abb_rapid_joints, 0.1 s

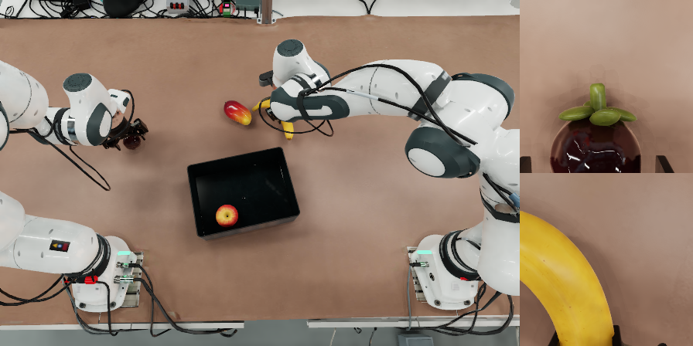R joints 49 42 -6 -91 5 132 19, 489 -48 33, -1 -3 -100, 39 -92 3, 37. L joints -8 6 3 -157 -1 164 -29, 392 496 29, 1 -1 -100, 43 -90 1, 88. Camera -95 51 1028, 35 -1 -94, -1 -100 1
T_ROB_R: MoveAbsJ [49.2,42.3,-6.4,-91.3,4.5,132.1,19.4], vmax, fine, tool0;
T_ROB_R: g_MoveTo 37.1;
T_ROB_L: MoveAbsJ [-8.1,6.3,3.0,-157.0,-1.4,164.3,-29.3], vmax, fine, tool0;
T_ROB_L: g_MoveTo 87.7;

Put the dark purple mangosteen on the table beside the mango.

T_ROB_R: MoveAbsJ [48.3,44.6,-5.6,-90.6,5.7,134.9,19.3], vmax, fine, tool0;
T_ROB_R: g_MoveTo 0.3;
T_ROB_L: MoveAbsJ [-8.1,8.4,3.4,-155.3,-0.8,164.4,-29.5], vmax, fine, tool0;
T_ROB_L: g_MoveTo 46.4;
